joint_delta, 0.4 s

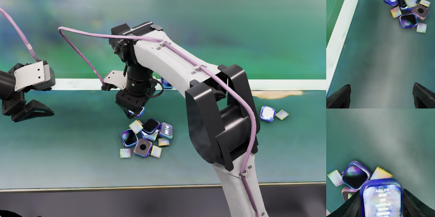R joints 32 133 113 -73 -9 -29, 360 26 72, -12 12 -99, 86 -48 -16, 40. L joints 17 104 81 -69 37 94, 342 231 150, 15 -59 -79, -97 -24 -1, 67. Camera -7 2 715, 50 -7 -86, -4 -100 6

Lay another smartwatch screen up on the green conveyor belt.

R500494505498502500490 L500500500500500500501
